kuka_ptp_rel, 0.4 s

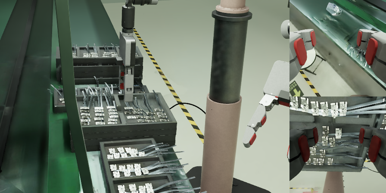R joints -88 87 -140 95 1 -95 -89, 315 -322 164, 3 -4 -100, -69 -73 1, 106. L joints -89 -93 109 -93 22 47 -29, 620 403 300, 75 -1 -66, 0 -100 2, 106. Torso joints 353. Base. Camera 1570 667 890, -74 -52 -42, -58 82 0

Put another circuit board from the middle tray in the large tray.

R: PTP_REL {A1 0.67, A2 -0.01, A3 -0.25, A4 4.66, A5 0.50, A6 -5.06, A7 0.37}
R: GRIP(106.0)
L: GRIP(105.6)
